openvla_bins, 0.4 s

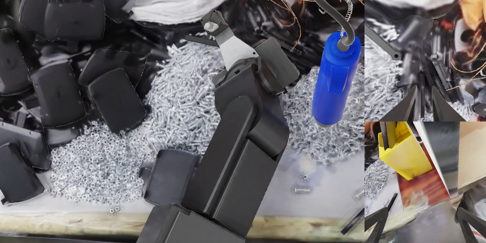R 362 158 1038, 9 -58 81, 89 42 20, 99. L 116 -86 1163, 21 -32 92, 77 -52 -36, 21. Camera 1139, -10 -27 -96

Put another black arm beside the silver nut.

128 128 128 128 128 128 253 129 129 130 128 129 134 56
